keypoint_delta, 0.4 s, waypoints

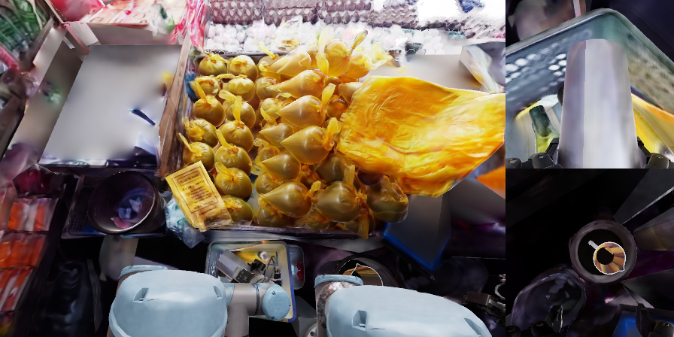R 554 696 -108, 1 100 3, -84 -1 54, 79. L -70 958 -40, -34 92 18, 56 5 83, 77. Camera 821, -4 92 38, 100 4 0

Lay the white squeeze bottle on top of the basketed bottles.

R500500501496500502504500496 L500494501505502507494499489
